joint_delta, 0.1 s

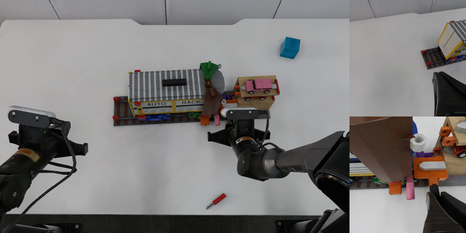R joints 44 105 -26 58 -37 -19, 301 -163 77, 70 3 -71, 2 -100 -2, 13. L joints -9 46 -21 -7 18 8, 244 259 233, 75 -15 -65, -19 -98 1, 0. Camera 11 5 845, 38 0 -92, -2 -100 -1

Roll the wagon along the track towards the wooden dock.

R500502499500493500487
